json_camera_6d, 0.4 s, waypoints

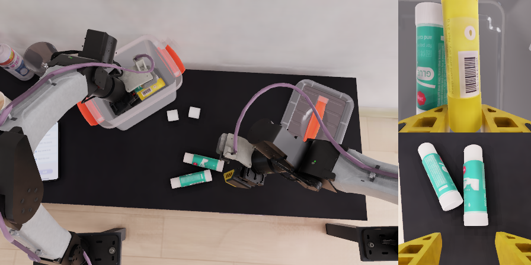R 77 81 705, -63 19 76, 24 -88 41, 46. L -172 -89 772, 32 12 94, 54 79 -28, 23. Camera 771, 0 -23 -97
{"right": {"position": [0.077, 0.081, 0.705], "rotation": [-0.742, -0.438, -0.508, 0.237, -0.880, 0.412], "gripper": 0.046}, "left": {"position": [-0.172, -0.089, 0.772], "rotation": [0.778, -0.600, -0.186, 0.543, 0.792, -0.280], "gripper": 0.023}}

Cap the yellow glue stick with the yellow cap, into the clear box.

{"right": {"position": [0.074, 0.076, 0.709], "rotation": [-0.723, -0.417, -0.550, 0.244, -0.900, 0.361], "gripper": 0.047}, "left": {"position": [-0.173, -0.087, 0.782], "rotation": [0.772, -0.606, -0.195, 0.542, 0.786, -0.298], "gripper": 0.036}}
